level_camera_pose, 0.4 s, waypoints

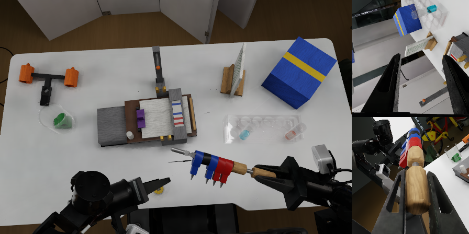R 174 572 56, -95 -19 24, 9 59 81, 22. L -35 633 44, 81 47 35, -48 87 -5, 51. Camera 895, 0 95 30, 100 0 0
R544643264405481524509559581022 L491658261581547535452587495051

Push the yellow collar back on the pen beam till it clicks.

R544643264405481525509558581000 L490687259543585531418551475052
